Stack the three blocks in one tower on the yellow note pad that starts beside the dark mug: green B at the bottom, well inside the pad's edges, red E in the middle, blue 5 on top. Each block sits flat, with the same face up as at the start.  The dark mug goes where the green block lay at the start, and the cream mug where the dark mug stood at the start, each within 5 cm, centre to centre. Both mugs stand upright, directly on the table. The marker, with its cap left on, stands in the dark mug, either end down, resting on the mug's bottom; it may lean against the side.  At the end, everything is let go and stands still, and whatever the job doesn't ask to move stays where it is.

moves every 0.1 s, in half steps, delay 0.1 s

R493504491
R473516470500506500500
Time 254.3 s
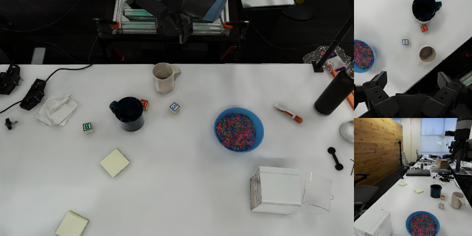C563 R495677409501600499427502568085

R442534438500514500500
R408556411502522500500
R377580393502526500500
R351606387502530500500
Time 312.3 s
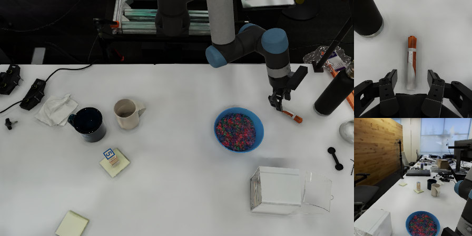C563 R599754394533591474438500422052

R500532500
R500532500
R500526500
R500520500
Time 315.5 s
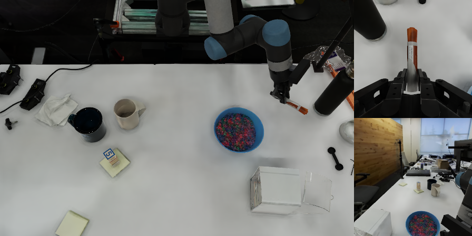C563 R597743394533591475438500421017

R499468494
R499466494
R497460494
R497460494
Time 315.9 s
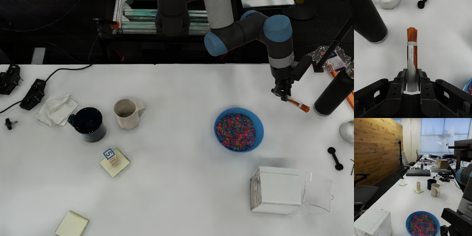C563 R596738393533591475438500421017

R497460494
R499460494
R499460494
R499468494
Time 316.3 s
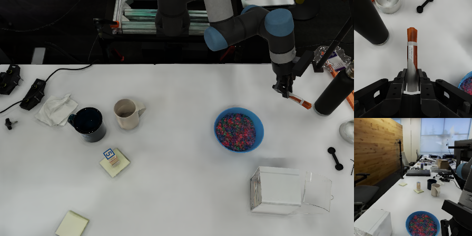C563 R596732393533591475438500421017

R499478494
R499488496
R501492496
R501494496
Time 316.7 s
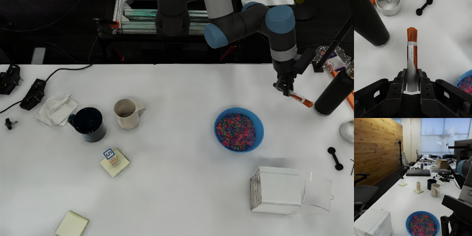C563 R595729393533591475438500421017

R502494498
R502496498
R502496498
hold
hold
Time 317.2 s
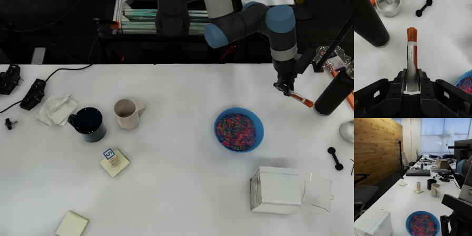C563 R596729393533591474438500421017

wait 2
R486502488501502504490
R448506453498506514490
R391510405498510529490
R324514367500514542490
R261512348508518553490
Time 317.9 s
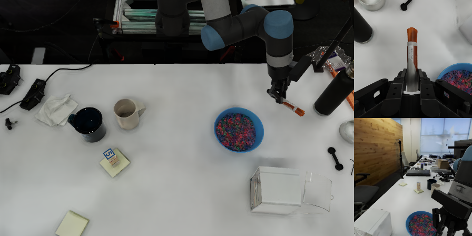C563 R584729382522593472436493424017

R203506353515518562490
R292502408512512543490
R265494430521510543490
R221482449531512548490
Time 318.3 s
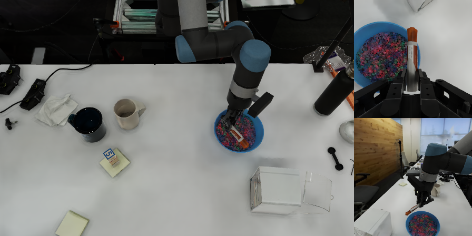C563 R541730360489597478434477429017

R249482457529510542490
R245470488535508541490
R221456516544508540490
R251458513540508534490
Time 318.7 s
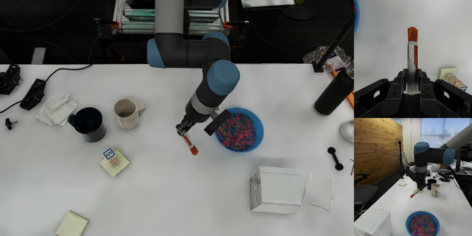C563 R495725354463593498436474428017

R269454539542506526490
R272444559548504521490
R296450553543504520490
R329452560541504514490
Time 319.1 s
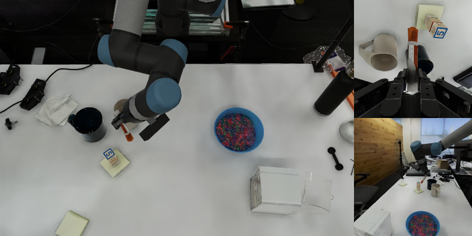C563 R449714361448581525438483424017

R350456563538504508490
R327444577544506508490
R394466550529504504490
R453486523512502502490
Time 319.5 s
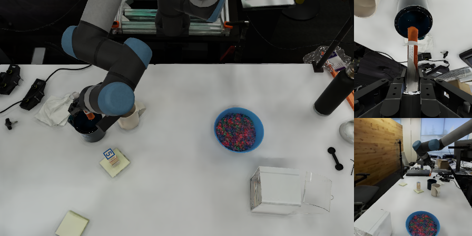C563 R422705372444570544436498423017

R489502506
R498504500
hold
hold
